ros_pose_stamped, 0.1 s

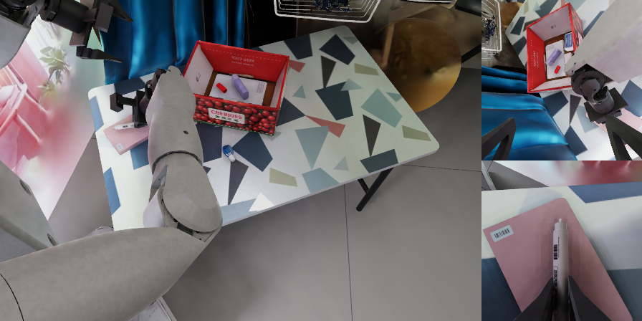R 408 308 36, -44 38 -81, 45 88 16, 14. L 439 274 347, 66 -20 -73, -71 -50 -50, 89. Camera 261 -376 869, 32 41 -86, 79 -61 0
right_pose: {position: {x: 0.4077, y: 0.3083, z: 0.0362}, orientation: {x: -0.203, y: -0.930, z: -0.143, w: 0.270}}
right_gripper: {position: 0.0143}
left_pose: {position: {x: 0.4393, y: 0.2743, z: 0.3468}, orientation: {x: -0.788, y: 0.492, z: -0.356, w: 0.096}}
left_gripper: {position: 0.0890}

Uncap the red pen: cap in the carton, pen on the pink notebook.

right_pose: {position: {x: 0.4036, y: 0.3092, z: 0.0312}, orientation: {x: -0.199, y: -0.931, z: -0.142, w: 0.271}}
right_gripper: {position: 0.0359}
left_pose: {position: {x: 0.4397, y: 0.2746, z: 0.3491}, orientation: {x: -0.786, y: 0.495, z: -0.357, w: 0.097}}
left_gripper: {position: 0.0899}
